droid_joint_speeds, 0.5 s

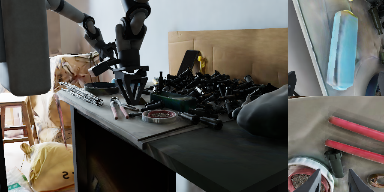R joints -71 50 -109 -120 -45 -2 -60, 224 -131 44, -2 -16 -99, 15 98 -16, 30. L joints -37 58 -36 -60 53 37 -64, 471 383 88, 30 -68 -67, -34 -73 59, 89. Camera -178 -750 210, 57 80 -20, 82 -58 0

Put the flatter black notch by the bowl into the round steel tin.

[0.04, -0.03, 0.07, 0.14, 0.09, -0.16, 0.03, 0.66, 0.00, 0.00, 0.00, 0.00, 0.00, 0.00, 0.00, 0.01]
